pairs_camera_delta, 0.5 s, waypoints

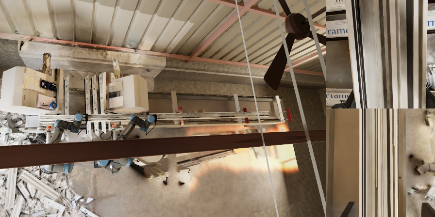R -195 115 2411, -22 4 97, 0 100 -4, 87. L -927 110 2215, -38 10 92, 1 99 -11, 83. Camera 2652, 38 -24 -90

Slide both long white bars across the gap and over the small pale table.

R: grip=+1 | L: position x=-53 y=-3 z=-24 rotation rx=+0.6 ry=-0.2 rz=-0.7 grip=-39
